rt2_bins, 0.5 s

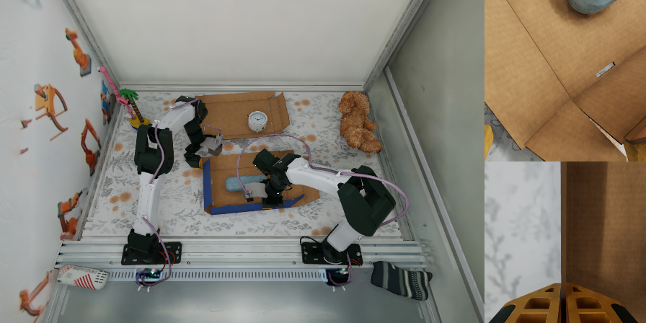R 165 -84 49, -14 25 -96, 99 10 -12, 2. L 353 138 38, -42 -29 -86, -85 46 25, 92. Camera -179 -1 946, 50 0 -87, 0 -100 0

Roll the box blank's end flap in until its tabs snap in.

0 133 133 130 132 123 129 255 102 124 136 121 127 136 2
